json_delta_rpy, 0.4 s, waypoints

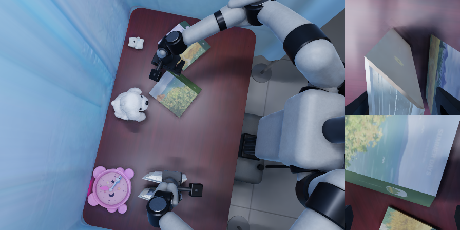R 427 -231 80, -22 17 -96, 92 -30 -26, 89. L 323 238 163, -16 -1 -99, -9 100 0, 52. Camera 349 113 1085, 3 -14 -99, -98 -18 -1

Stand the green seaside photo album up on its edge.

{"right": {"position": {"x": -0.1, "y": -0.2, "z": -0.1}, "grip": 1.00}, "left": {"position": {"x": 0.7, "y": -0.1, "z": -2.0}, "rotation": {"roll": 0.0, "pitch": 0.1, "yaw": 0.0}, "grip": 0.60}}
